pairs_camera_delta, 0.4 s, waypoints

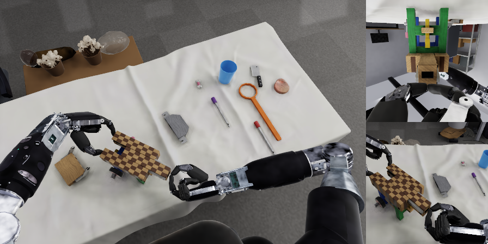R -34 145 650, -90 -41 18, -44 80 -41, 0, tips 27 31 139, 16 53 137, 2 26 75, -14 30 76, -32 34 79. L -225 61 694, 55 63 55, 49 -78 40, 52, tips -16 10 142, -6 85 138, 6 33 70, 22 35 69, 39 39 69. Camera 764, 1 -45 -89

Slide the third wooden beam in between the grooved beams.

R: position x=-7 y=-3 z=+1 rotation rx=+0.0 ry=-0.1 rz=-0.1 index index_x=+0 index_y=+0 index_z=+0 | L: position x=+0 y=+0 z=+0 grip=+6 thumb thumb_x=+0 thumb_y=+0 thumb_z=+0 index index_x=+0 index_y=-1 index_z=+0 ring ring_x=+0 ring_y=+0 ring_z=+0
